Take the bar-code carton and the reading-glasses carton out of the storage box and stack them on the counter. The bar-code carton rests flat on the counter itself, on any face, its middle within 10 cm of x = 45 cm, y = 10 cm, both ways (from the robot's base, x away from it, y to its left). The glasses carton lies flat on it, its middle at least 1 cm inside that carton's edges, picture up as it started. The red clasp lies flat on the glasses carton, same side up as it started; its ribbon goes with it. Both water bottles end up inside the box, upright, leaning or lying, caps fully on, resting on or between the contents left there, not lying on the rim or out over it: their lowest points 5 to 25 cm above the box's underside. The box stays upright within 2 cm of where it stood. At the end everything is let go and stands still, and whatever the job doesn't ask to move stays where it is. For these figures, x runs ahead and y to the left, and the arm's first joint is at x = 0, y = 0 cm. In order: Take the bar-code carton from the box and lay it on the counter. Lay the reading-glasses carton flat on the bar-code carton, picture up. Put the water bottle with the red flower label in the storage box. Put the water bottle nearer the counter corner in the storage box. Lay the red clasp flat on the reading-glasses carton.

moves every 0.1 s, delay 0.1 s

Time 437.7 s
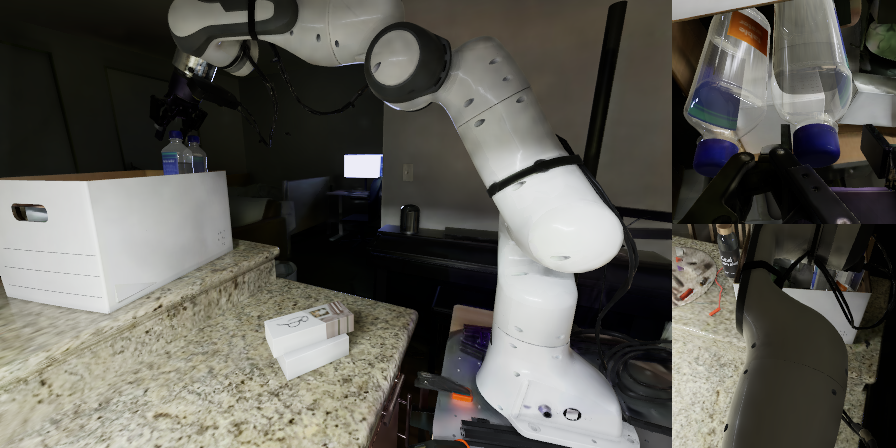C513 R392486433447583516461493408055e533465377

R498502500
R499502500
R499502500
hold
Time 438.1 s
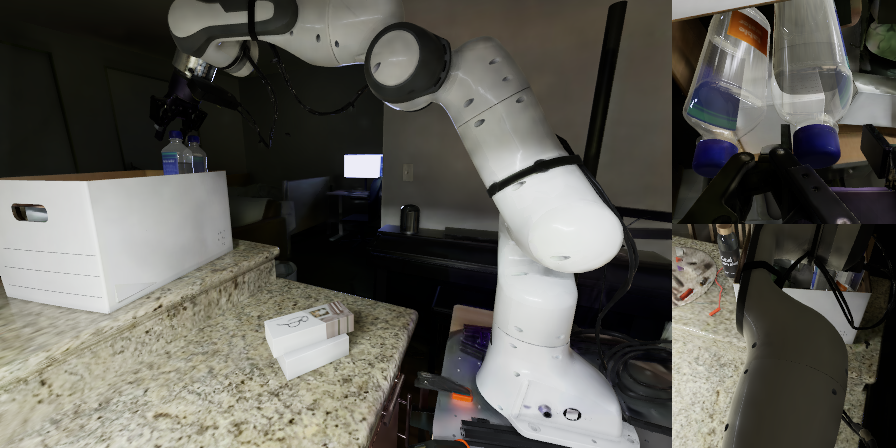C513 R392487433447583516462493408055e533465377

hold
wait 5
R508487498
R516475496
R526464490
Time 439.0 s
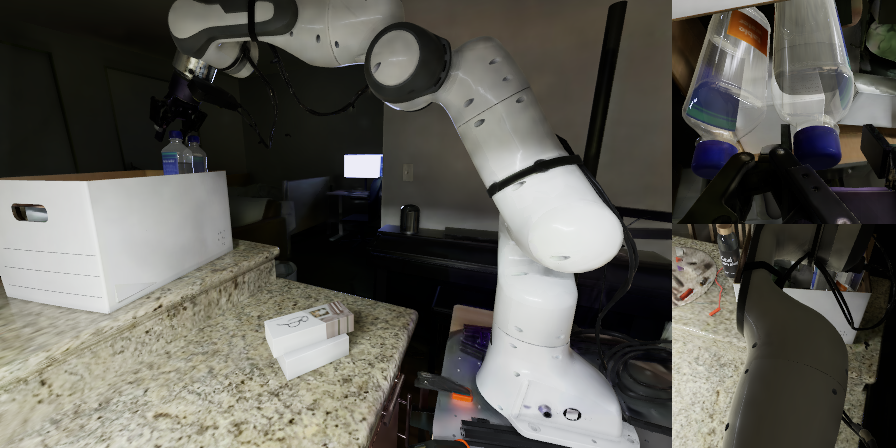C513 R392486434447583516462493408055e533464376

R535457485
R542468473500501498500
R546481465500502498500
R547493459500503497500
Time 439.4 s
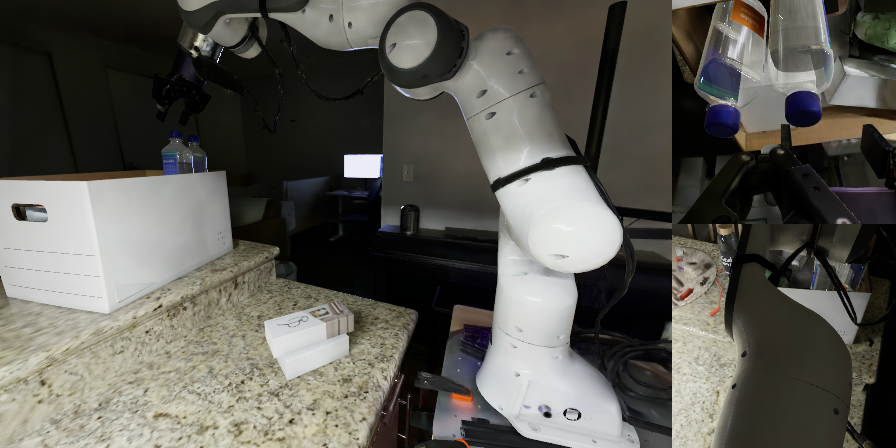C513 R399474429444581515463492407055e541458373

R538500468501504498500
R536504467501505498495
R535506466502505499495
R536506462502506500500
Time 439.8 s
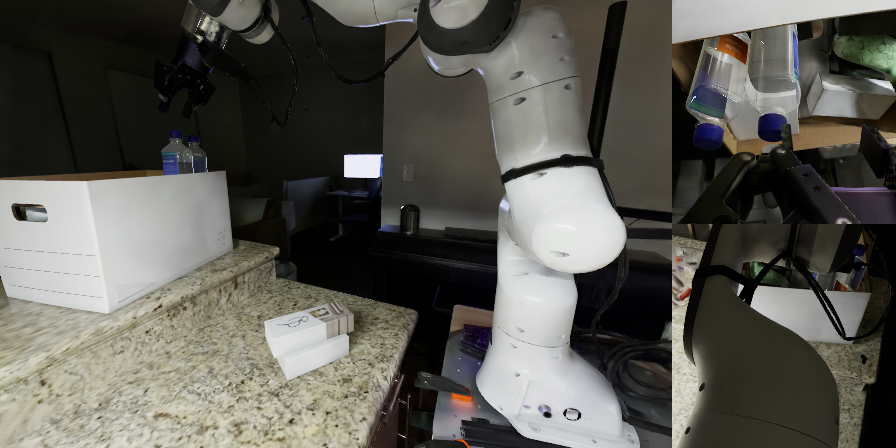C513 R406473419445582516462493408050e551450367

R531505469502505500500
R527506466502506501500
R523508464503506501500
R520510459503507502500
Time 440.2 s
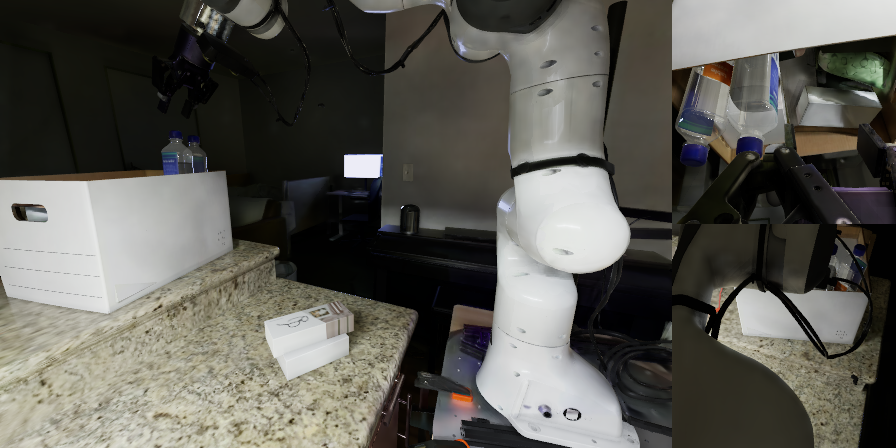C513 R412474408444581519460494409050e560446362

R516508468503506501500
R511510468503506502495
R507511468503507502495
R502513464503508503500
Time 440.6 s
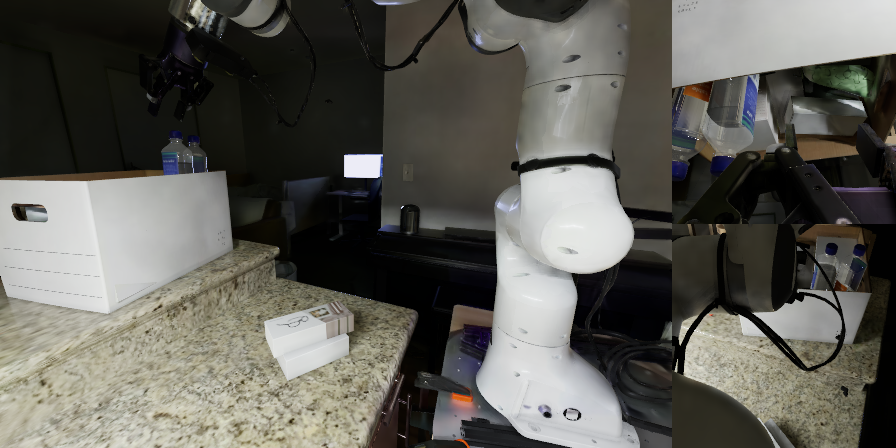C513 R413477396444579523457495410045e565444359

R502510471502506502500
R501509470503506503500
R500508470503507503500
R498510465504508503500
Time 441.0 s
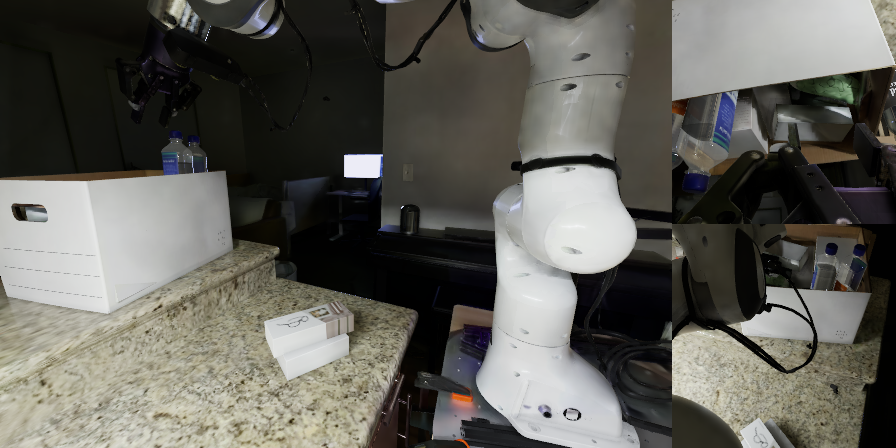C513 R411482385443578527453497412045e566444357

R500507472503506503500
R498507471502506503500
R496508472503507504500
R494510468503508504500
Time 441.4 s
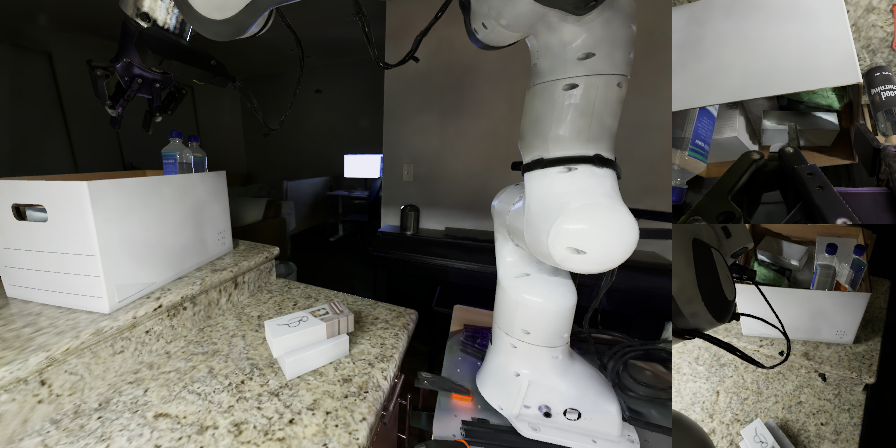C513 R410485374443576531450498413045e566444355

R494508474502506503500
R492509472502506503494
R491510472503507503494
R490511468503508504500
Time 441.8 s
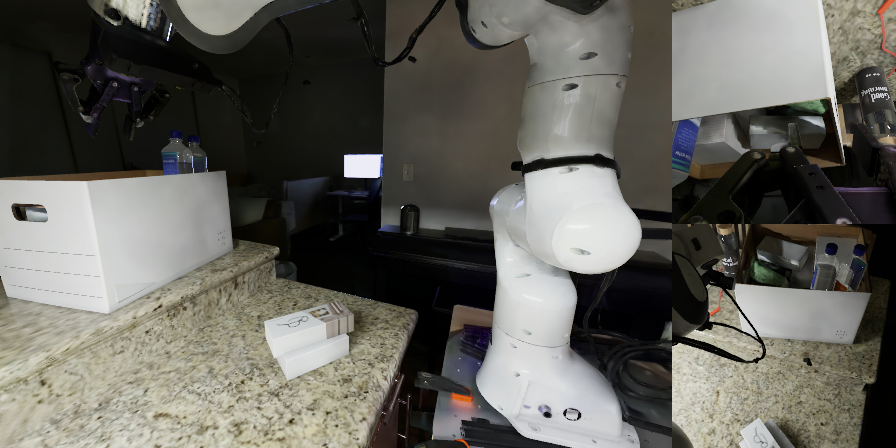C513 R409489364442574534448498415041e565444354

R492509475503507503500
R490511476503507502500
R488513477503508502500
R485515473503509502500
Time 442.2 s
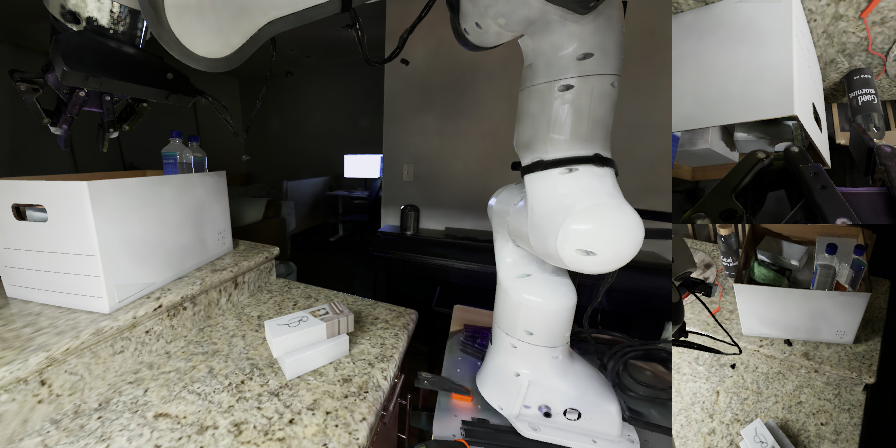C513 R406494353441572537445498416039e561445353

R486510480503508502500
R482512481503507502500
R478515482503508503500
R475519480503508503500
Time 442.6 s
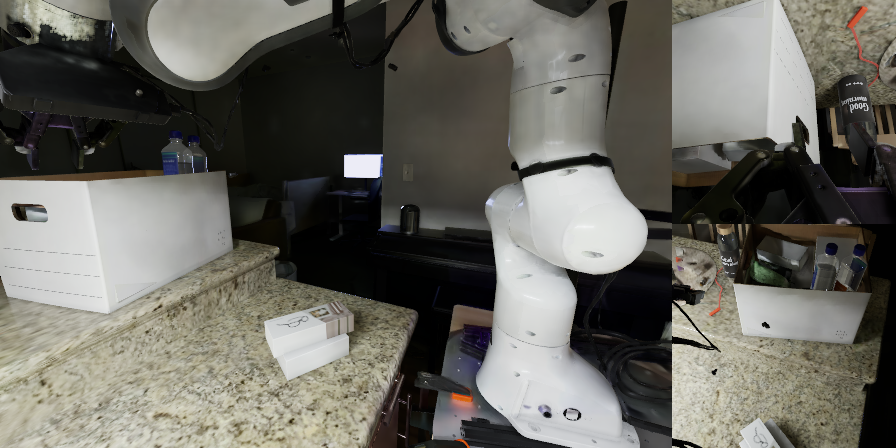C513 R404500345441570540443499418039e557447351

R478514485503507502500
R475517486503507502500
R472519489503507503500
R469523488503507503500
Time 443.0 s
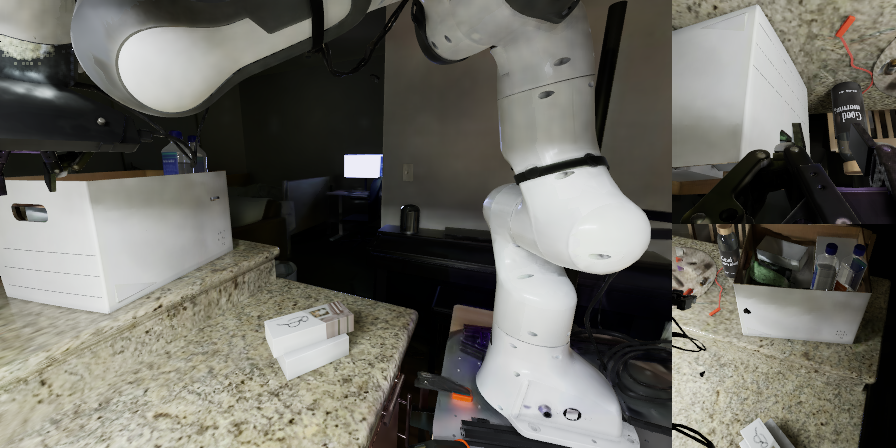C513 R399507338442569542441500419039e549450350

R474518491503507503500
R473520491503507503500
R471521491503507503500
R468524490503507503500
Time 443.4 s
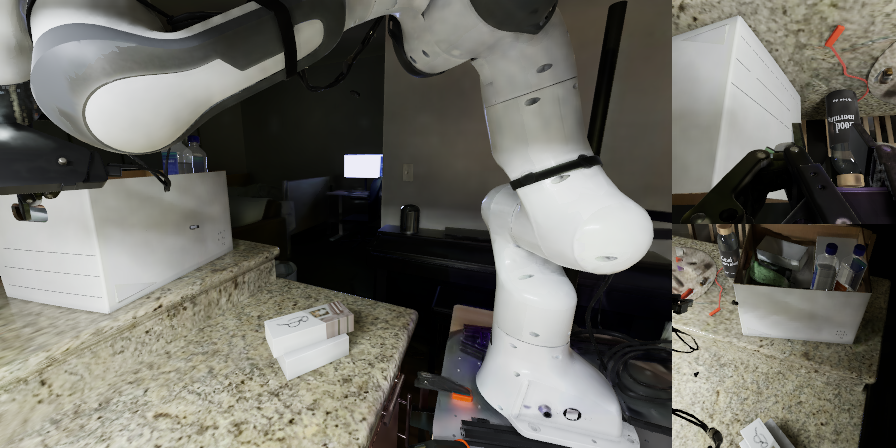C513 R393517333442568544439500421039e540456348

R473518493503506503500
R471520494503506503500
R469522496503506504500
R466525495504507504500
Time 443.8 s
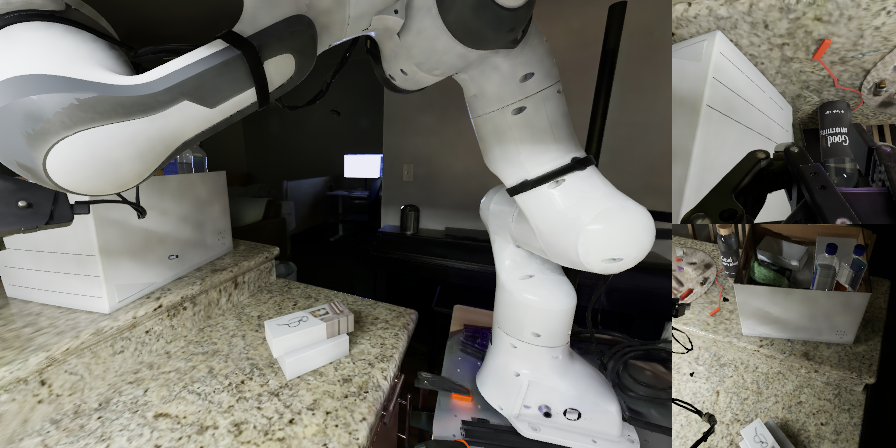C513 R387526328443568545438500421039e532462346

R464530499504507504500
R463533502504506504500
R464530505503506504500
R465529511503505504500
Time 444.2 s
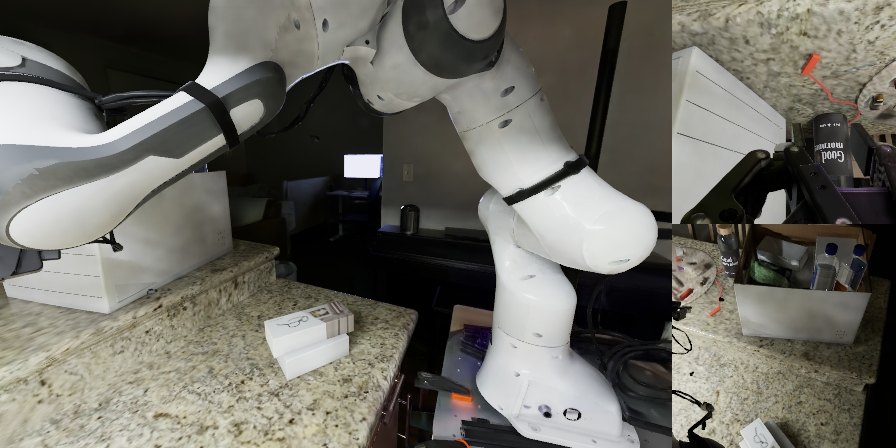C513 R380538327443568547437501423039e524470344

R464528515503505504500
R468521515503504504500
R468522517503504505500
R468520516502503505500
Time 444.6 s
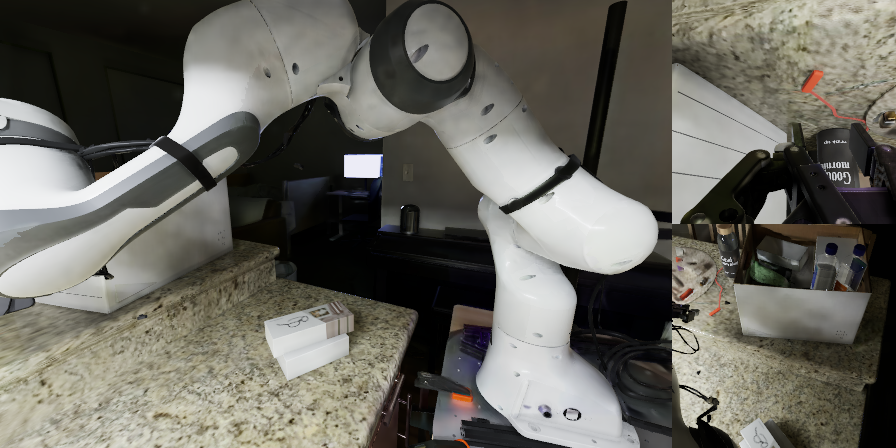C513 R374547330445568549435502424039e518478344

R470519516502502505500
R475511512502502505500
R477509511502501504500
R479506510502501504500
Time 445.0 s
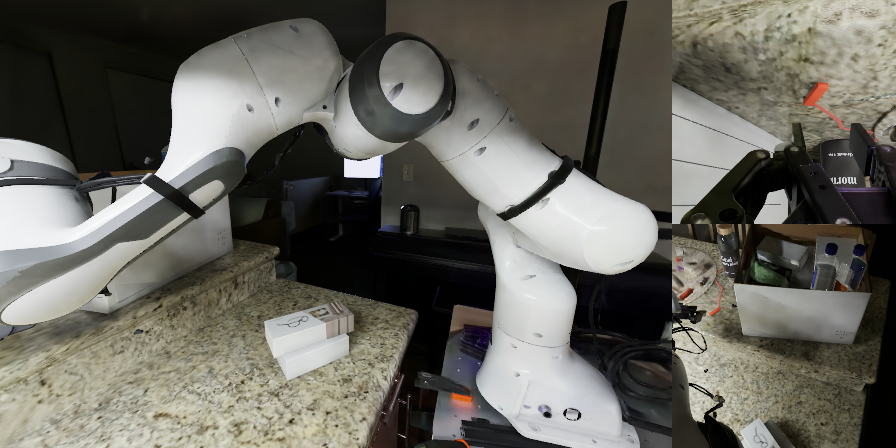C513 R369555334445567549434501425039e514485344

R480505510502501504500
R481504511503501504500
R482503510503501504500
R483502509503500503500
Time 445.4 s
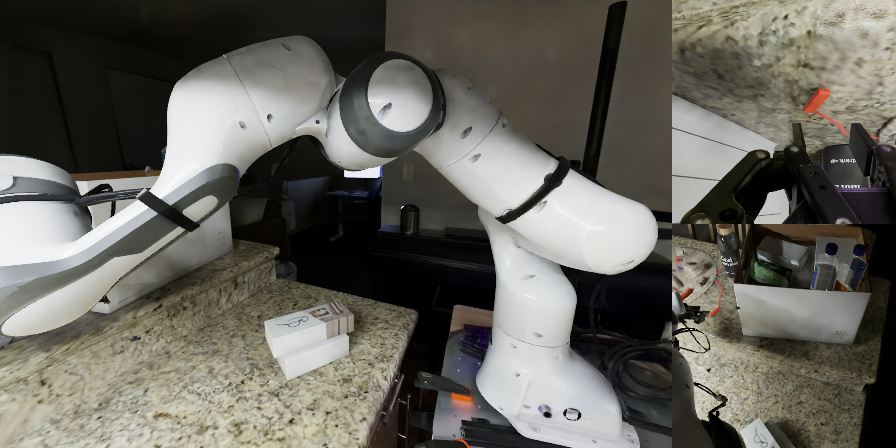C513 R366559336445567550433501425039e512489344

R484502508503500503500
R484501508503500503500
R485501508503500503500
R486499507503500503500
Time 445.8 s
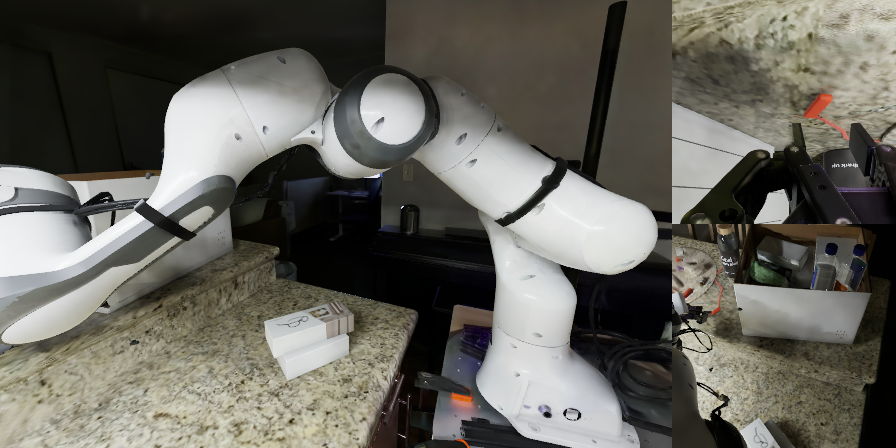C513 R365561337445567550433501425039e511491344

R488497506503500503500
R489495505503500503500
R490493504503500503500
R491493504503500503500
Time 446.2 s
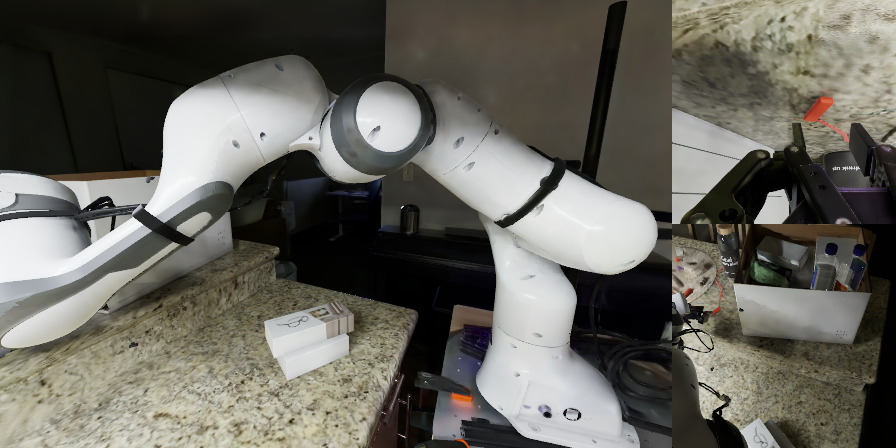C513 R364562338445567550433500425039e510493344

R491494504503500503500
R492494504503500503500
R492494504503500503500
R492494504503500503500
R492494505503500503500
R492494505503500503500
R493496504503500502500
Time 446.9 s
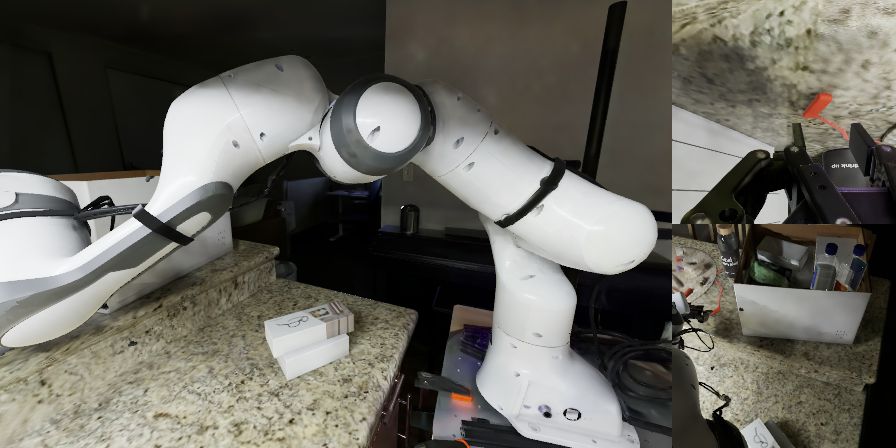C513 R363561338444566550434500425039e510493344

R494496503502500502500
R494497502502500502500
R494496502502500502500
R494496502502500502500
R494496502502500502500
R494497502502500502500
R495497502
R495497502
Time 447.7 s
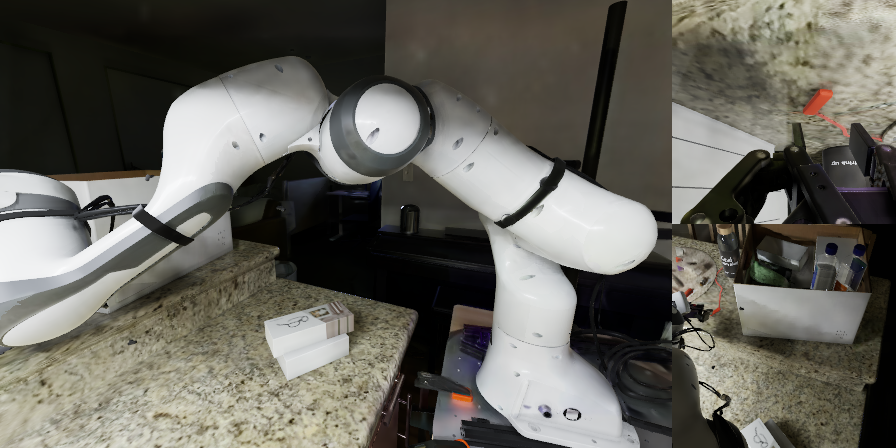C513 R363561338444566550434500425039e510494344

R496498501
R496497501
R497497501
R497497501
R497498501
R497498501
R497498501
R497497501
R497497501
R497498501
R498499500
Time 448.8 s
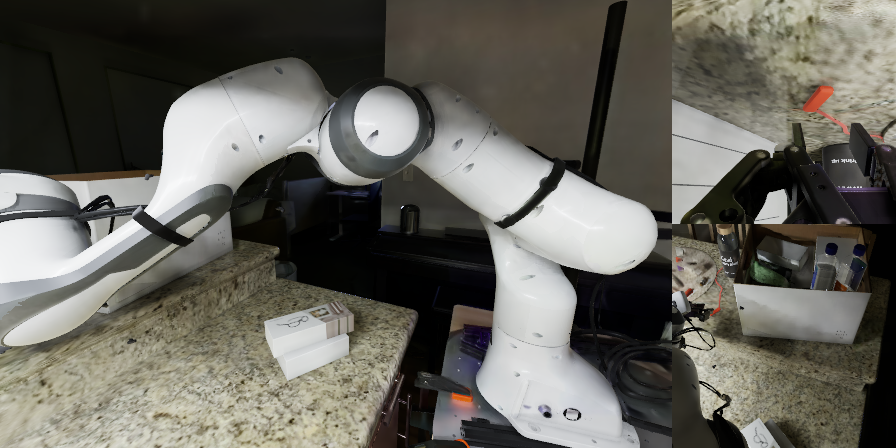C513 R362560339443565550434500425039e510494344

hold
hold
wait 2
R496504503
R492508506501501501500
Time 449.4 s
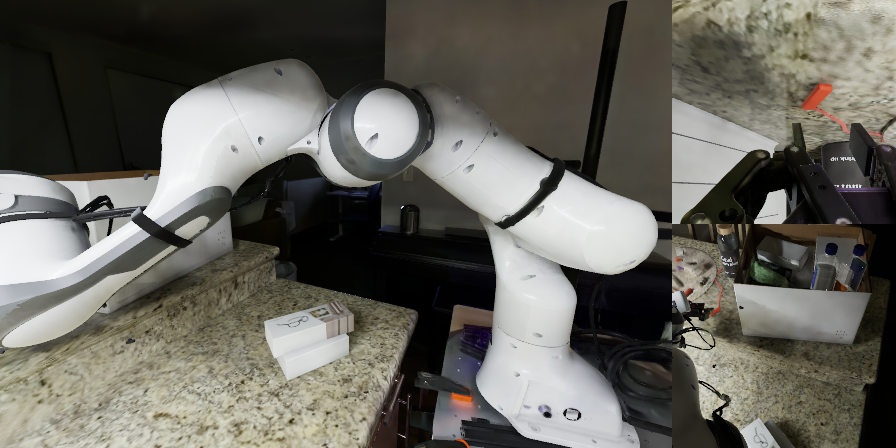C513 R361560339443564551434501425039e509495344

R489512509
R486515511502501502500
R485515511
R484515510502500502500
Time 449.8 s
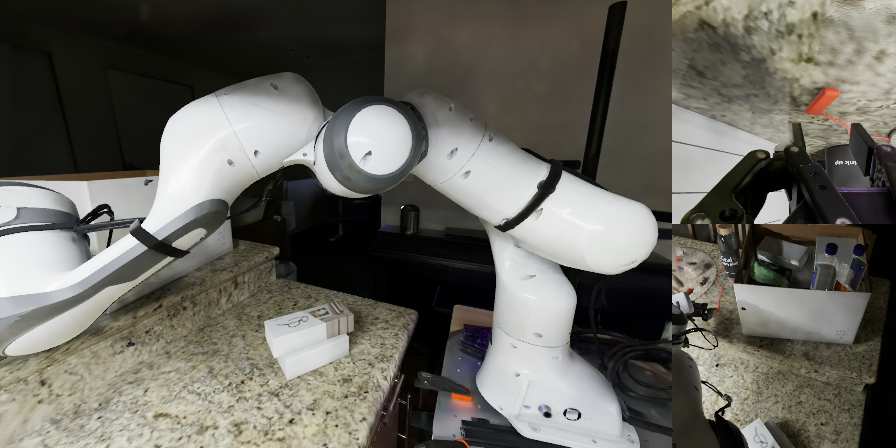C513 R359564342443563553433501426039e508500344

R484511510
R484508510
R488506507
R492506504
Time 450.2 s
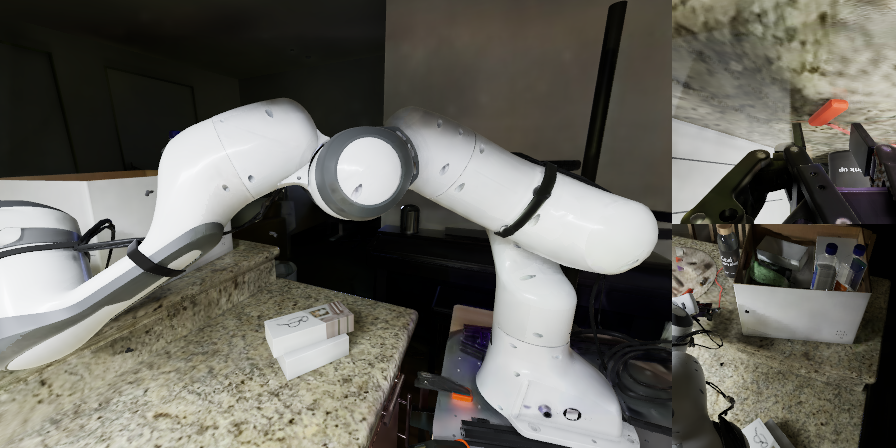C513 R355567345442561553433501426039e506507344

R495506502
R497506501
R498506500
R499506500
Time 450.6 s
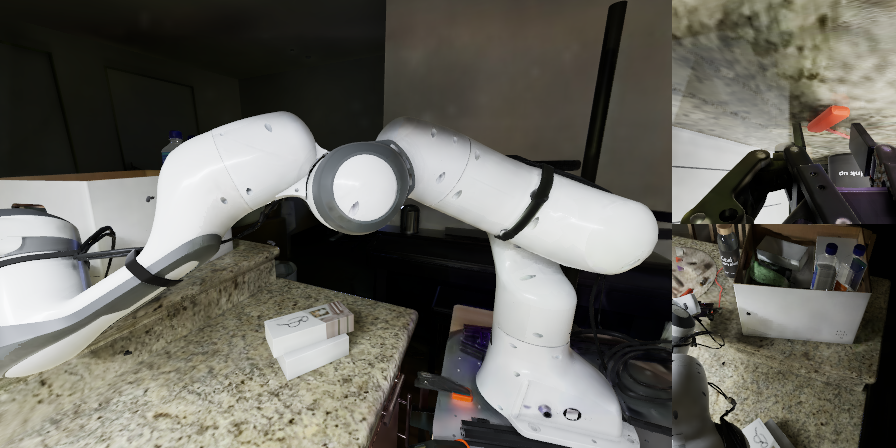C513 R354569345442561553433501426039e505510344

R499506501
R499505501
R500505501499499500462
R500505501499499499462
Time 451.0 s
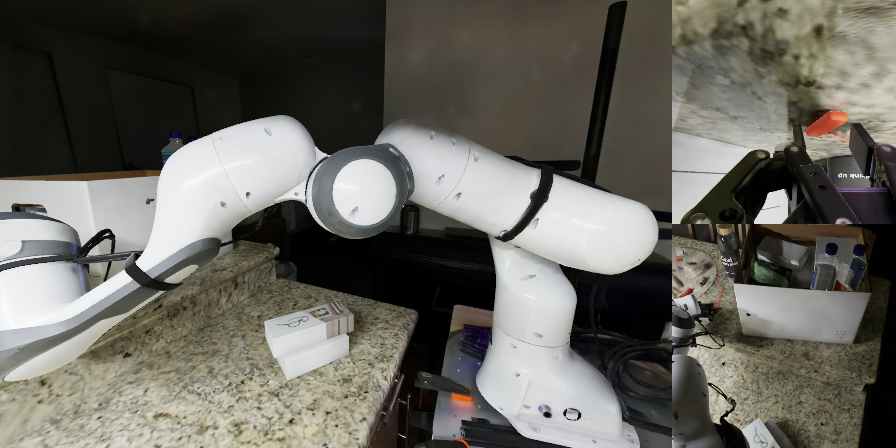C513 R354569345441561553433500426036e505511343

R501506502500500499465
R502506503500500499476
R502506503500500499486
R502506503500500499488
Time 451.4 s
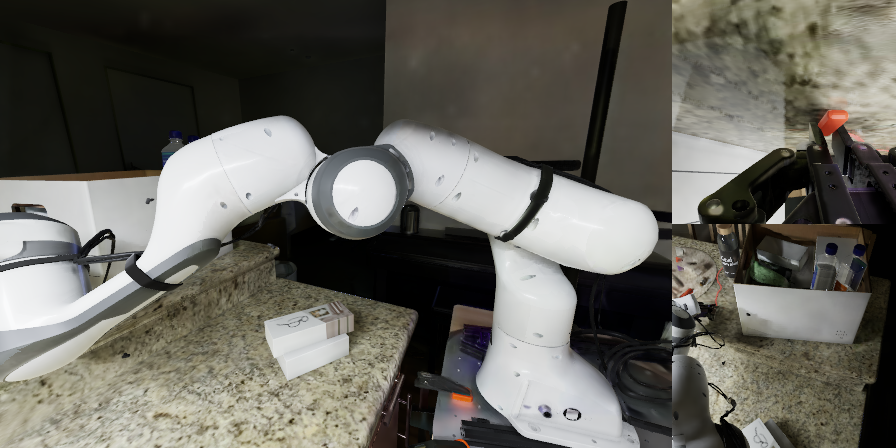C513 R353569345441561553434500425012e505511343

R502506503499500499488
R502506503499501499488
R502506503
R503506503
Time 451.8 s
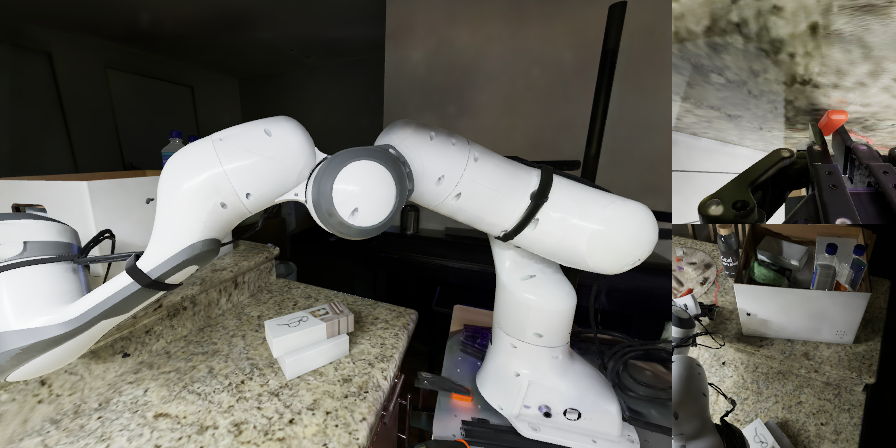C513 R353569345440561553434500425012e505511343

R503506503
R503506503
R505497501
R507487499
R512475495
R517464490
R525455484
R532451480
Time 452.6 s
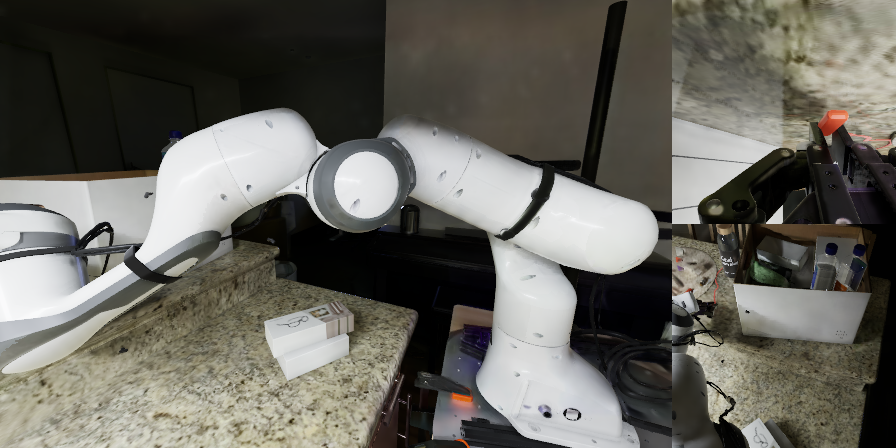C513 R353564343439560552434499425012e506507343

R538451479500502497490
R543452480500502496490
R538466487500502496490
R531480495500503497490
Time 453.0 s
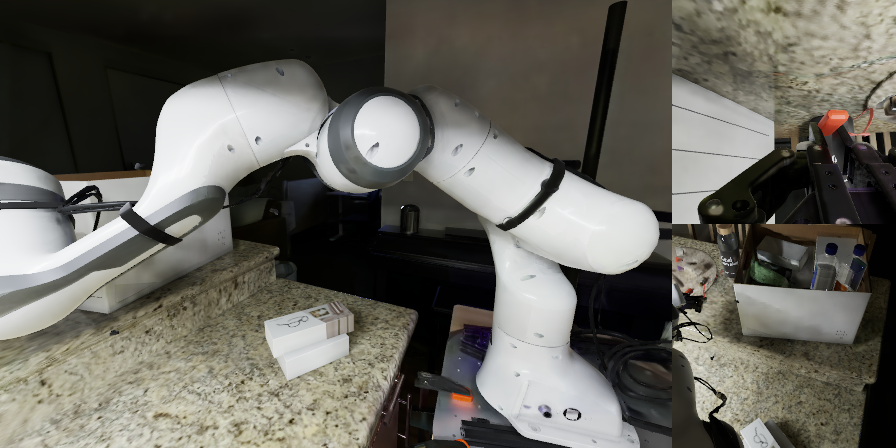C513 R359549335438560551435498424012e510495342

R525492501500503497490
R520499504500503497490
R516499504500503497490
R514497505500503498490
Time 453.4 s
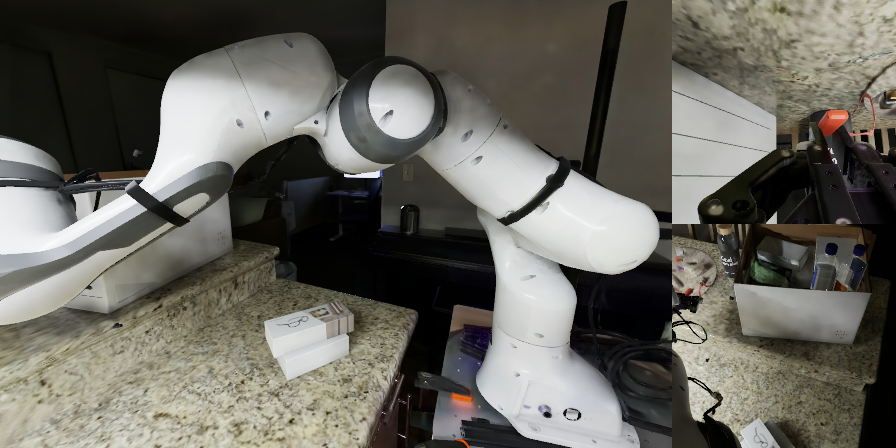C513 R362549334439561551435499424012e512490342

R513495505500503498490
R513494504500503498490
R513494504500502498490
R513494503500502498490
R513494503500502498490
R513493503
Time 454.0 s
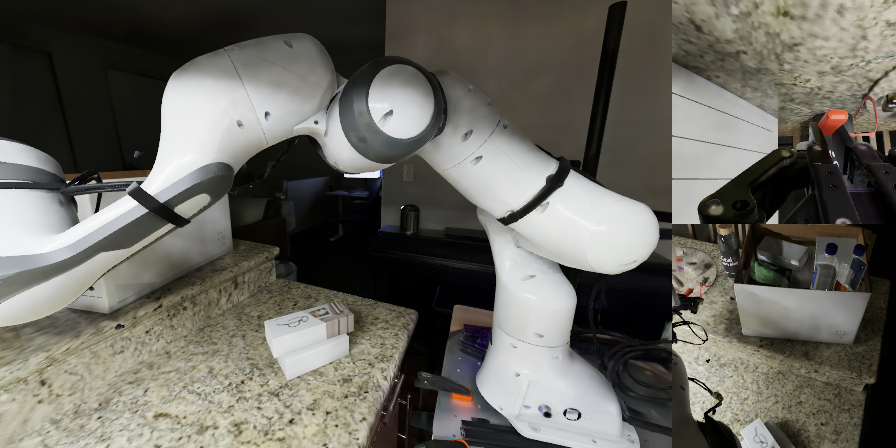C513 R362549335439561551435499424012e512489342

R512493503
R512493503
R512494503
R512494503
R512494503
R512494503
R510496501
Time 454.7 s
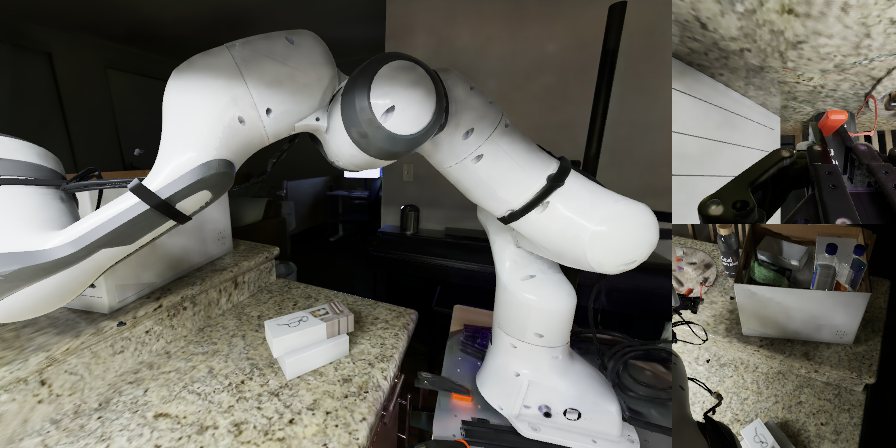C513 R363547336440561552434500425012e513488343

R507499500
R505502500
R503503500
R502503499
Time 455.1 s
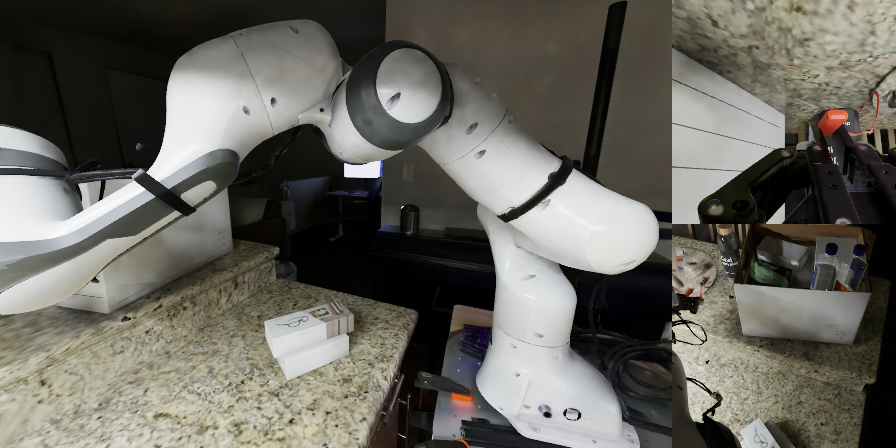C513 R365547336441561553434501425012e514486343

R501502499
R501502499
R501501499
R501501499
R515500494499503500490
R529500488499506500490
R532499487500506500490
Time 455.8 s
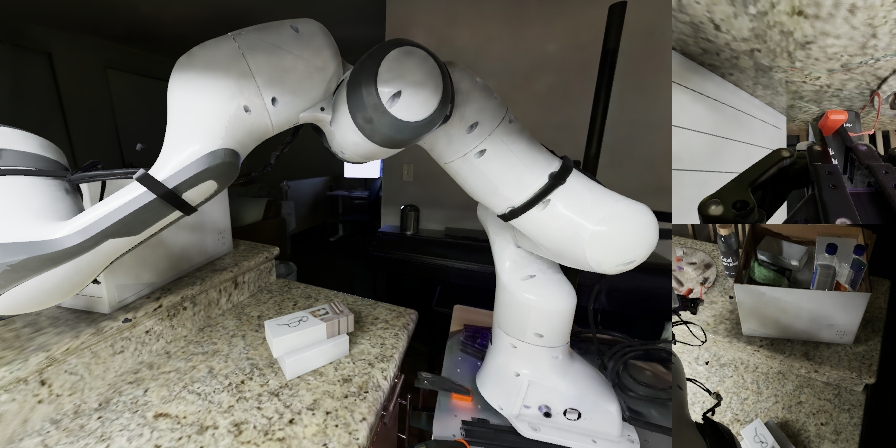C513 R367547335442562553432500426012e515484342

R539496484501506500490
R543494483501507500490
R547494484501508500490
R551494486501508500490
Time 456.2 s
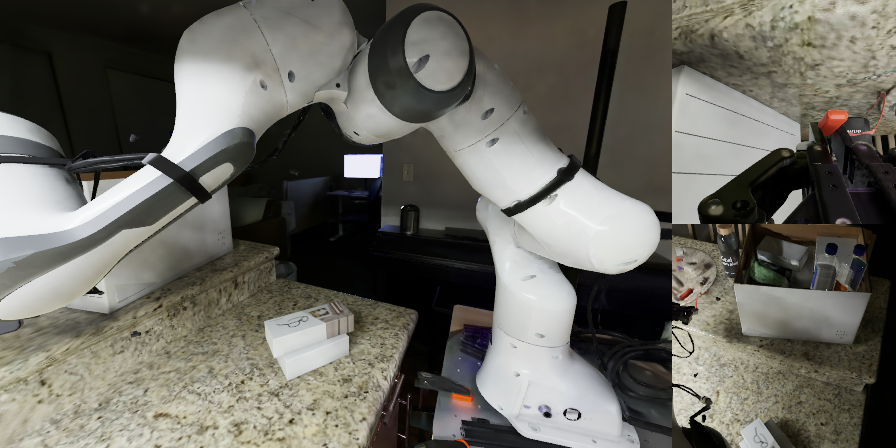C513 R378547330446562557427500431012e520477341

R552495487501508500490
R553496490501508500490
R553498496500508500490
R554500501500509500490
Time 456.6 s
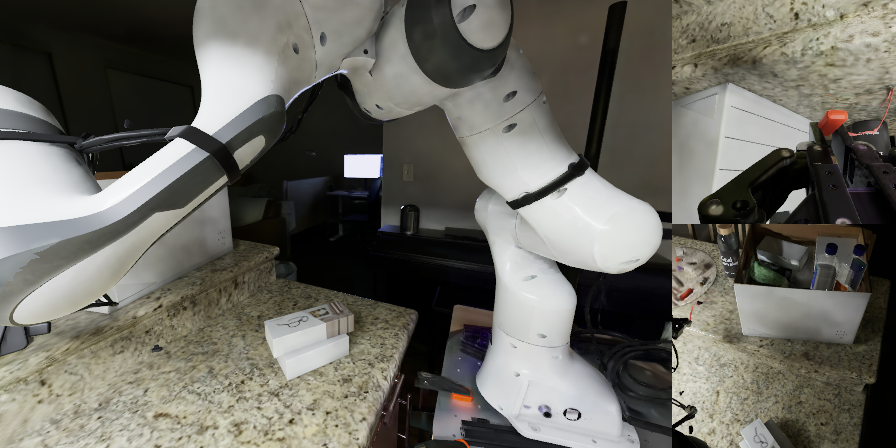C513 R390546326451561561423501437012e525470339

R554501505499509500490
R553502511499508500490
R551503515499508500490
R549504519499508500490
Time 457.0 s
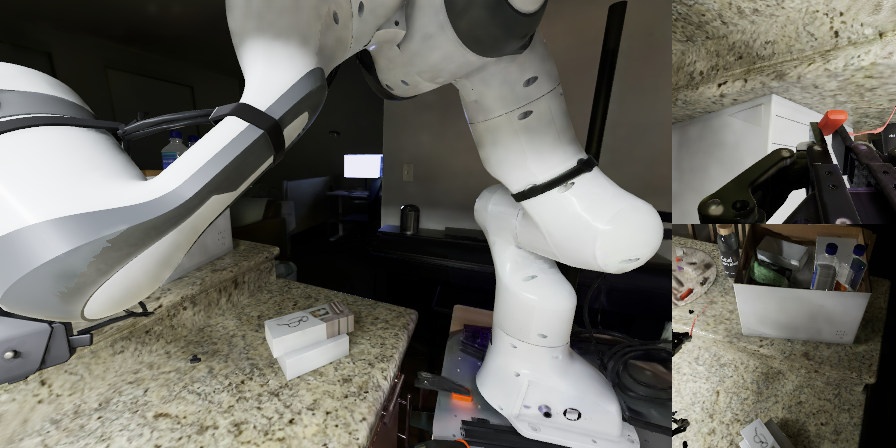C513 R406547329457561566417501444012e533462340

R548504522499508500490
R546505525499507500490
R544504526498507500490
R544504526498507500490
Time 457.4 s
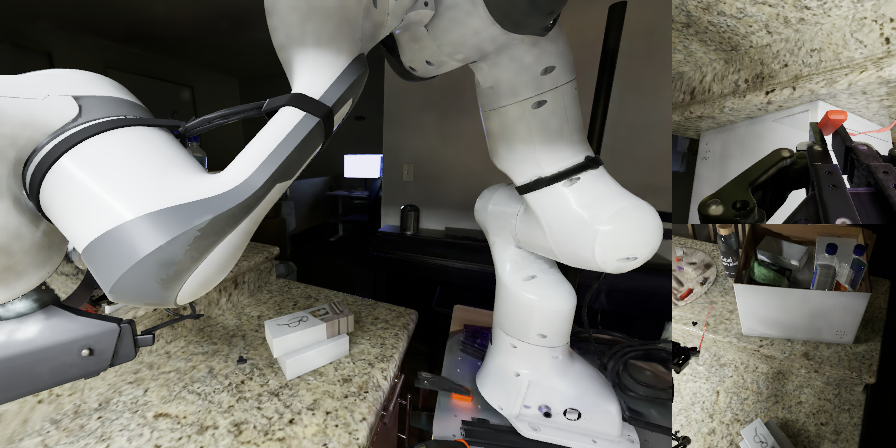C513 R420549336462560570413502451012e541456342

R543504525498507501490
R542504524498506501490
R542504524498506501490
R541504524497506500490
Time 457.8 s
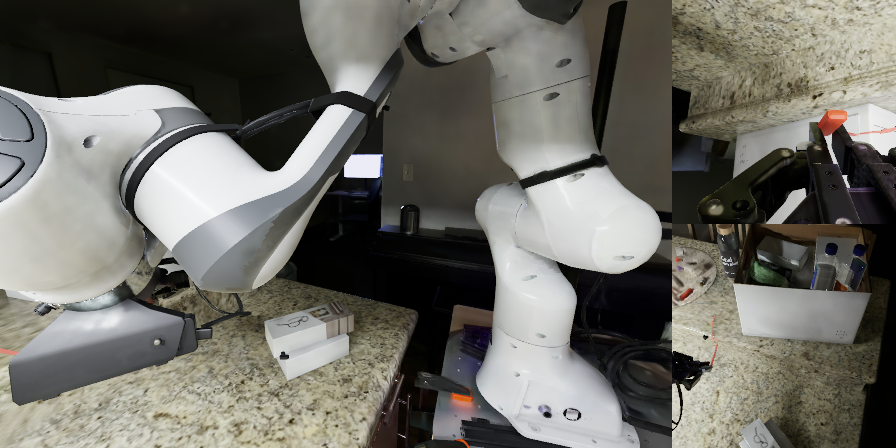C513 R433551345467560573409502458012e548451344

R540504523497506501490
R538503523497506501490
R538504522497506501490
R537504521496505501490
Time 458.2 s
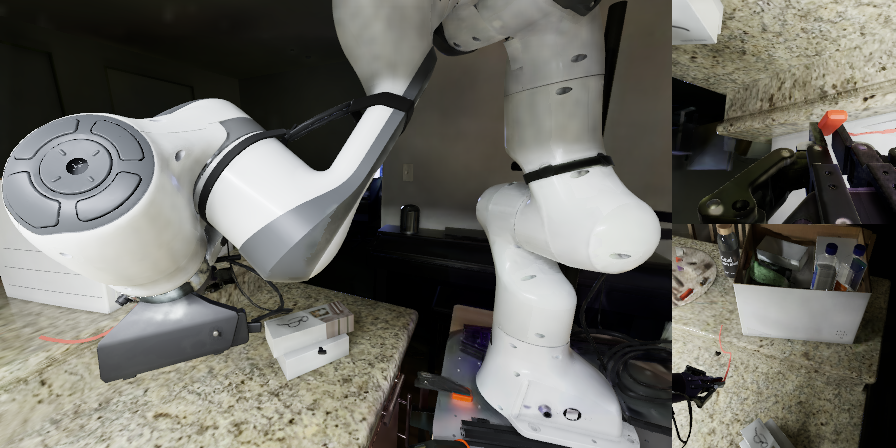C513 R447553353473559576406503465012e556448346

R537504520496505501490
R536504520496505502490
R535504519495505502490
R534504519495505502490
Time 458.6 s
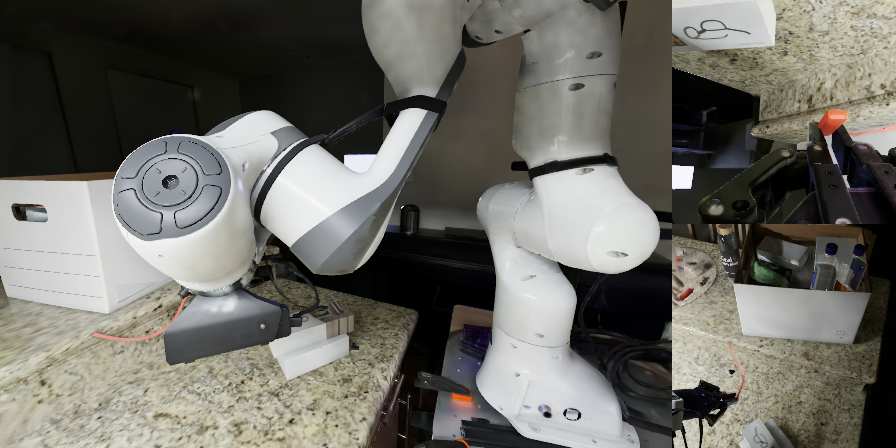C513 R460555362479558578404503472012e564445348

R534504519495505502490
R533504519495505502490
R533505519495505502490
R532507518495505502490
